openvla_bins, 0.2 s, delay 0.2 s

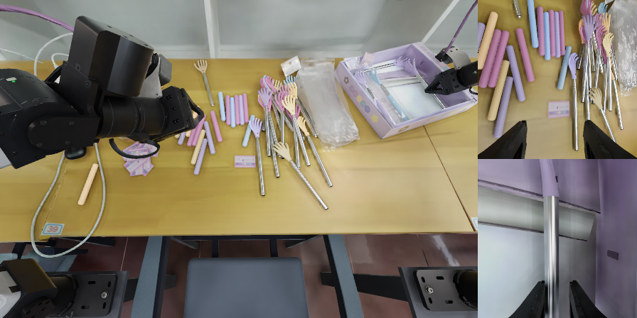R 608 -221 684, -15 6 99, 94 -30 16, 17. L -96 -80 425, 42 -15 89, 87 -23 -45, 41. Camera 530, 1 -45 -89

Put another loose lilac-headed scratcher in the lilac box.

103 126 106 136 131 133 44 128 128 128 128 128 128 113
